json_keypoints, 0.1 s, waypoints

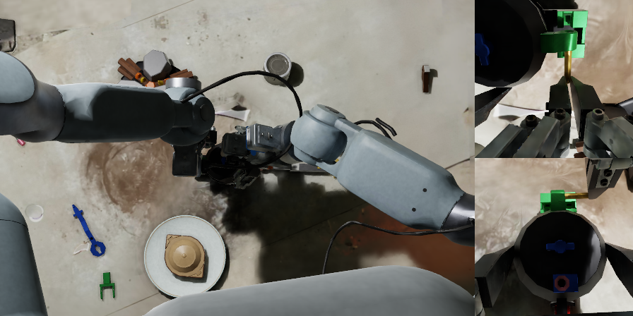R 349 17 63, 10 56 -82, 99 -17 0, 82. L 392 66 66, 7 -2 -100, 17 99 -1, 5. Camera 117 19 1204, 20 -3 -98, -14 -99 0
{"right": {"points": [337.6, -51.2, 161.3, 298.8, 25.1, 62.9, 399.2, 7.9, 62.8]}, "left": {"points": [383.9, 68.6, 185.6, 394.6, 78.3, 65.8, 390.4, 53.7, 66.0]}}

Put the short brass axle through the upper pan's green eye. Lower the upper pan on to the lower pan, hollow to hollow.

{"right": {"points": [338.1, -50.9, 161.0, 320.0, 22.0, 62.7, 379.7, 11.7, 62.7]}, "left": {"points": [382.0, 69.4, 184.7, 390.3, 77.2, 64.8, 387.2, 57.5, 65.0]}}
